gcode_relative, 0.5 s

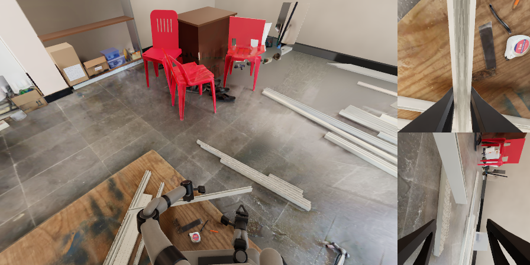R 370 -152 255, 93 -20 -31, 30 -8 95, 64. L 468 160 200, -7 -1 -100, -99 -16 7, 18. Camera -48 72 1340, 70 1 -71, -1 -100 -3

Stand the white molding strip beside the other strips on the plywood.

T1 G91 G1 X0.1 Y0.0 Z0.1 A0.0 B0.1 C0.1 S64.9
T2 G91 G1 X-35.0 Y47.1 Z-24.2 A0.4 B-1.9 C13.2 S0.0
